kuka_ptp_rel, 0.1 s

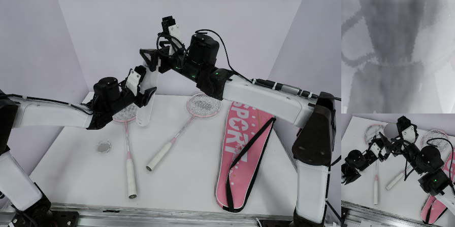R joints 50 114 110 10 0 -1, 392 78 452, 63 77 11, -78 63 -1, 85. L joints -36 94 55 38 -1 14, 418 108 296, 82 -58 -1, -56 -79 -26, 64. Camera -174 7 670, 75 1 -66, 3 -100 2

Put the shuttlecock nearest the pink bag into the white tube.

R: PTP_REL {A1 -0.03, A2 -0.70, A3 -0.52, A4 -0.12, A5 -0.03, A6 0.01}
R: GRIP(85.9)
L: GRIP(57.9)
